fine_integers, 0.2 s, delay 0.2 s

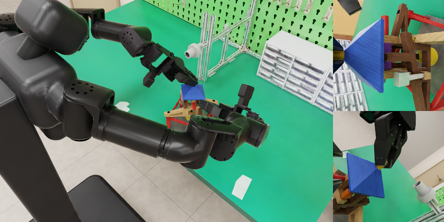R 495 -254 226, 11 96 -27, 77 -26 -59, 33. L 535 -154 259, 57 -51 -65, 66 75 -1, 13. Camera -202 -740 1057, 49 49 -72, 72 -70 1
49488,-25401,22602,-17573,-7411,-7128,3283,53528,-15434,25915,8101,21604,-3853,1311

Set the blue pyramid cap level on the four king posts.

49478,-25406,22590,-17574,-7411,-7129,3380,53541,-15278,25173,8151,21625,-3778,0
